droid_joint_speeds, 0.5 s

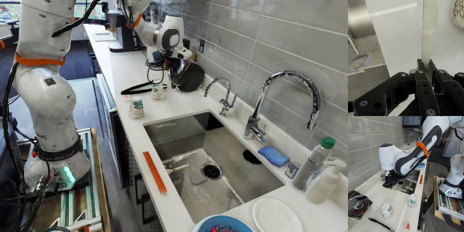R joints 24 20 7 -116 -5 140 44, 528 315 318, 5 2 -100, 19 98 3, 10. Camera 138 -600 809, 33 75 -57, 93 -37 5

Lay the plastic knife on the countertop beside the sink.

[-0.01, 0.36, -0.02, 0.09, -0.13, 0.31, -0.24, 1.00]
